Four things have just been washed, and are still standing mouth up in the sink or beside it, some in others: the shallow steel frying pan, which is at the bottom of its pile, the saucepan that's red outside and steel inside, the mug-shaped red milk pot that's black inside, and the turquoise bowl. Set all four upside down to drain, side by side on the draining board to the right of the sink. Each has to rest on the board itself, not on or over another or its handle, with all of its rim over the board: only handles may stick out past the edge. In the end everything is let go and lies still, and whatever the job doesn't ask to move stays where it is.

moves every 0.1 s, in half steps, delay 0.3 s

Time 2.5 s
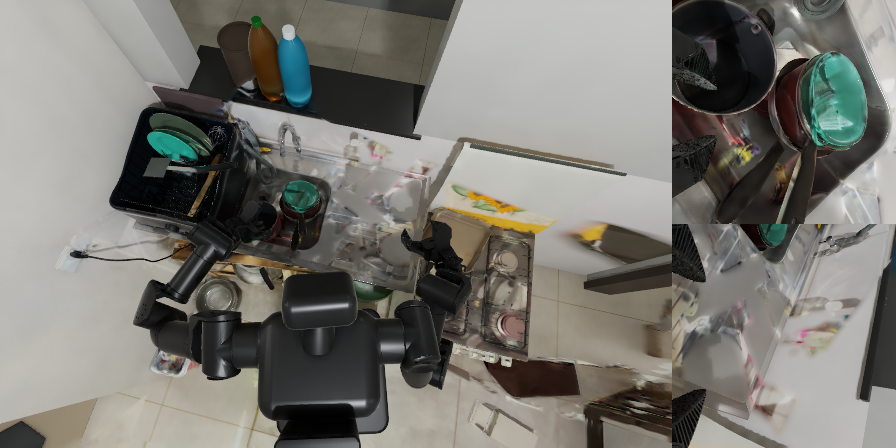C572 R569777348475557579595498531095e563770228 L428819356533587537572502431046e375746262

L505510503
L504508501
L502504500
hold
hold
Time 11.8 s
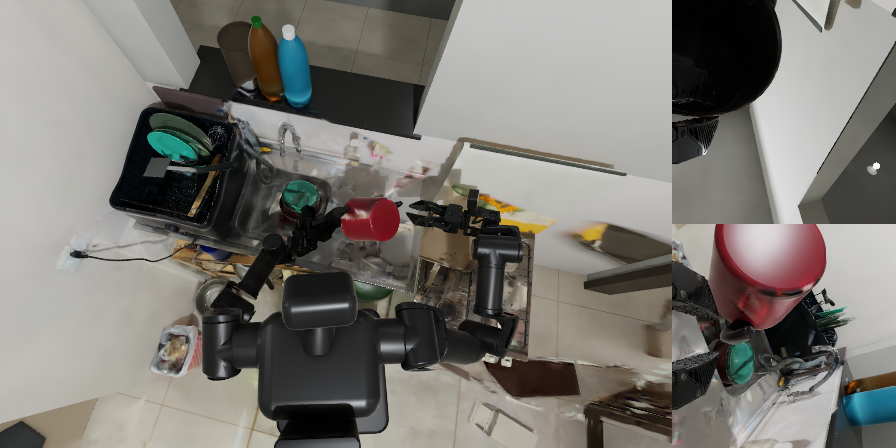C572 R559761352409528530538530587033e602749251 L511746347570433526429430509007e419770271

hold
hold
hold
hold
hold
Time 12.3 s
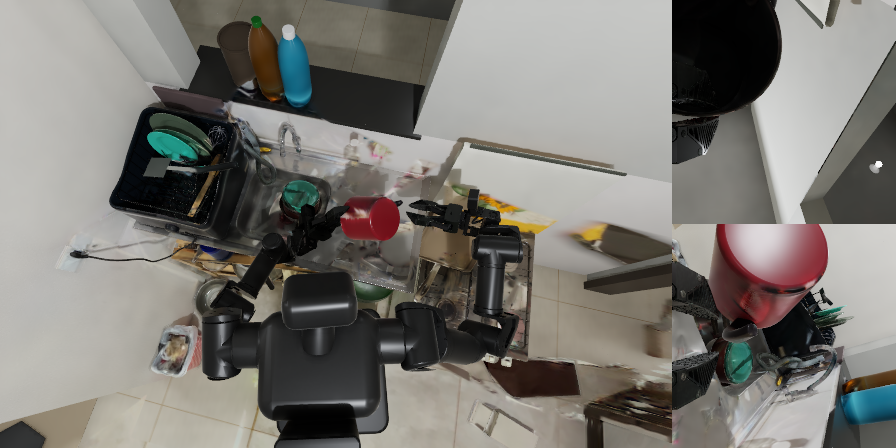C572 R559760353409528531538530587033e602750250 L510745347570433525429430508007e419770272

hold
R475502508504506497500
R453504513505510493500
R458502504504504497500
R467506507
R469512512
R469510510
R475508510
R483506506
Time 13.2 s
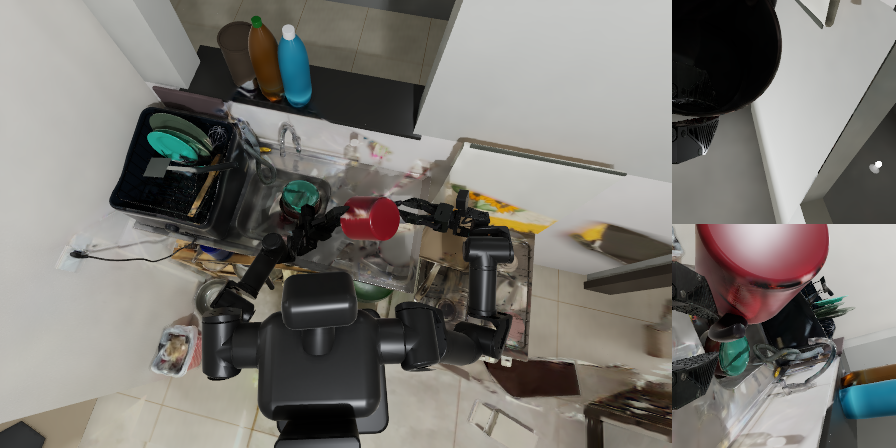C572 R551761355411529536544526586033e600752250 L510745347570433525429430508007e418770272

R485504506
R487506506
R486506504
R488504504
R490504503
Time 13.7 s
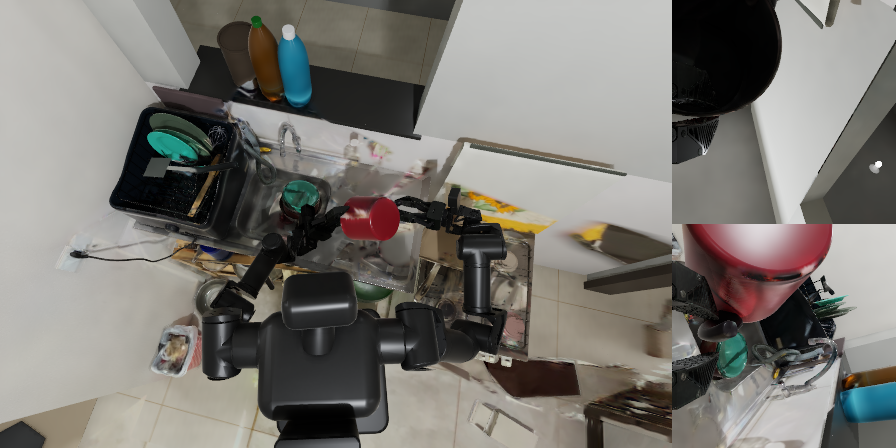C572 R546763358411529536543526586033e598754252 L510745347570433525429430508007e418770272

R490504503
R488504504
R492502503500500500467
R496500501500500500467
R498500500500500500478
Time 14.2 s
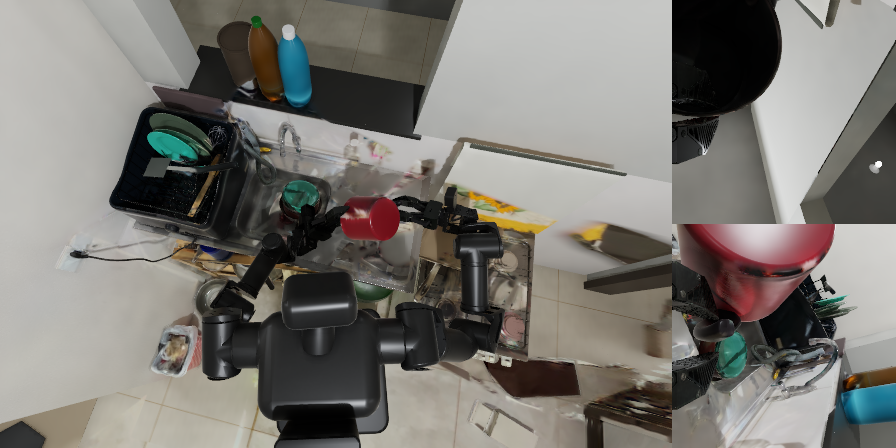C572 R544764358411529536543526586033e597754252 L510745347570433525429430508007e418770272

R500502502500500498484
R500502502500500498484
R500502502500500500484
hold
hold
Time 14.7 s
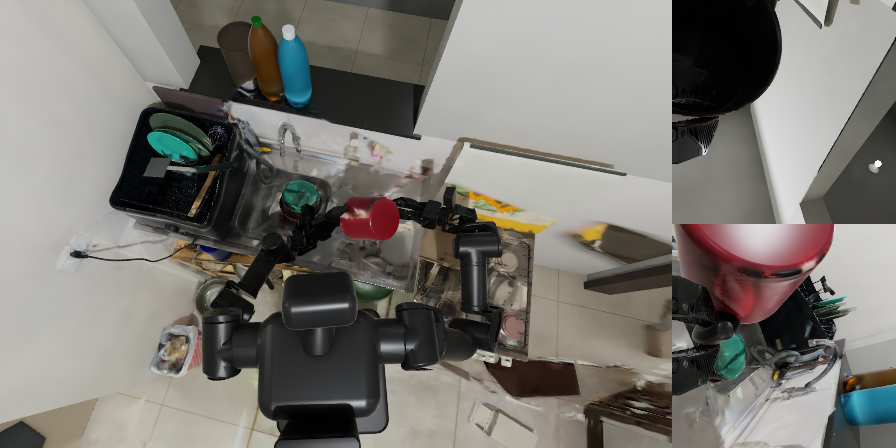C572 R543764358411529535543527586017e597755253 L510745348569433526429430508007e418770272

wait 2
L502500498500502500539
L502500500500502500539
L501500504500498500531
R495494497 L501506504498498500513
R495494497 L500506502
R498496498 L500504502
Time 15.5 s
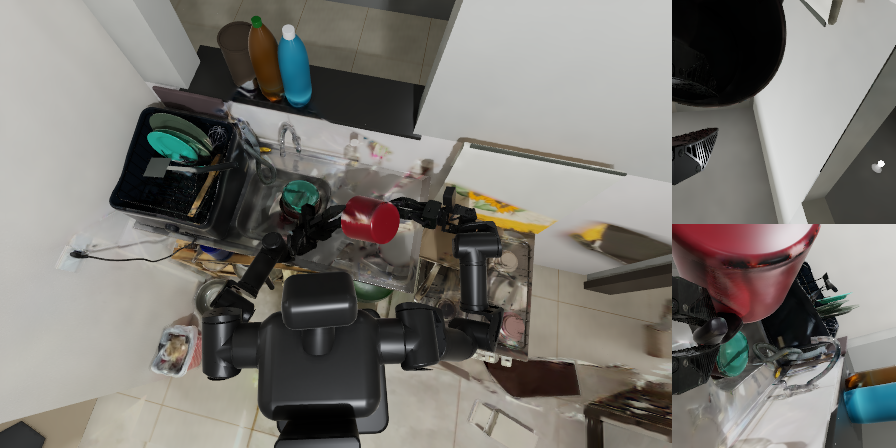C572 R544765359412530536544526586016e597755253 L510744347569432524429430508036e418770272

hold
hold
L482522503
L464542503
L452556507
L452554505
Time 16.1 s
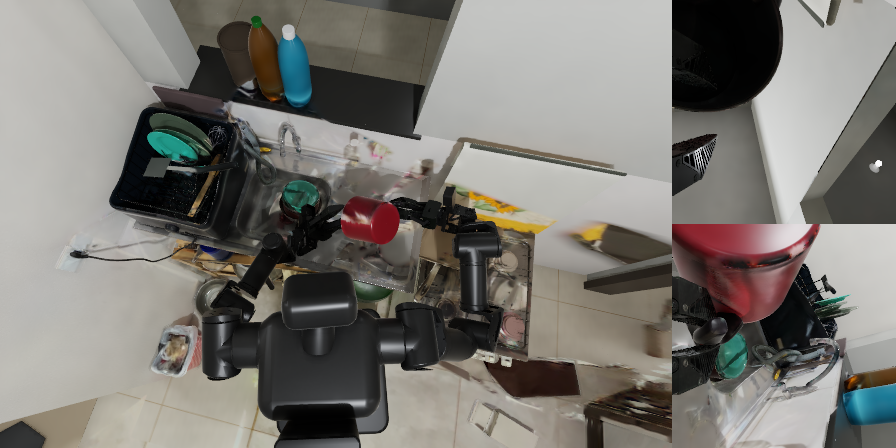C572 R544765359411529535543527586016e597755253 L510745347569432525428431508044e418770272

L458548506
R517508504491512495490 L464542505500500502496
R535514507481522493490 L466540505
R541518506476524489490 L469540512504498516500
R542520508474524488490 L475538520508494527500
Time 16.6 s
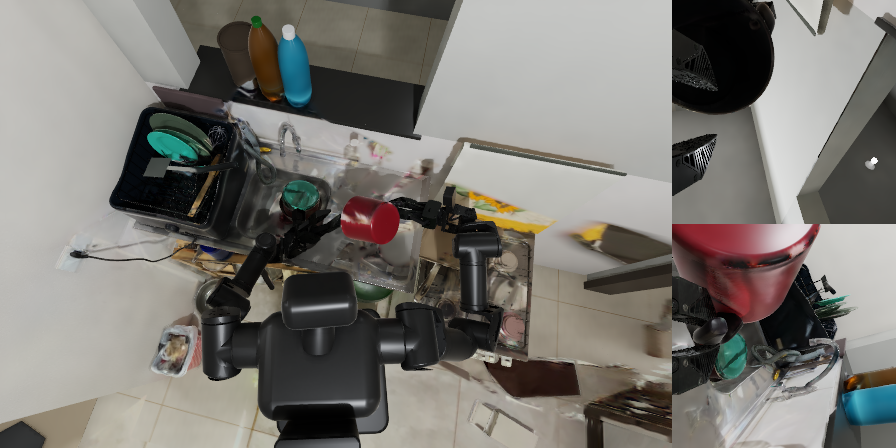C572 R544765359412530536545528585016e597754253 L499757348569432525428431508044e415768275

R542518510474522488490 L475530526513490533500
R542518514474520486490 L481524525513490535500
R543520516474518486490 L481520525513490533500
R541522518474518486490 L483522523513490533500
R541524518475518483490 L485524522511492535500
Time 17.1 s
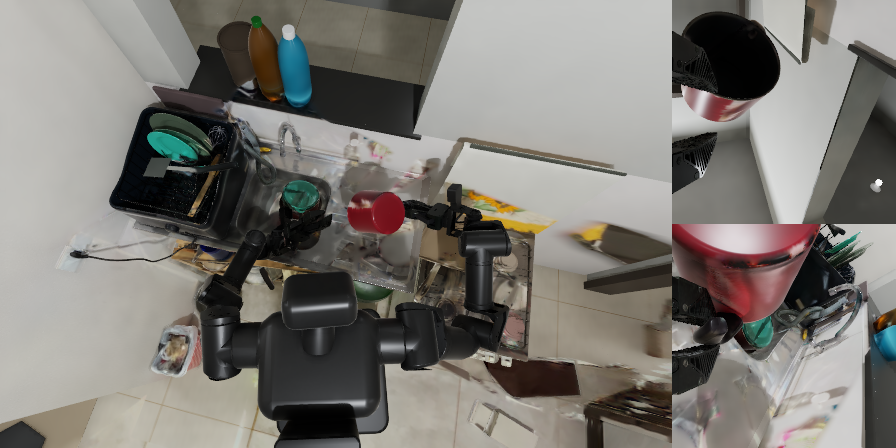C572 R555771361425548545564541565016e599752256 L493767352580445525443418501041e408765277

R539522519476518485490 L483522525511492535500
R541522520478518485490 L482522527513490535500
R543524520480518485490 L482526527513490535500
R551528517481518482490 L480528527513490535500
R549530515482516484490 L480528529511490535500
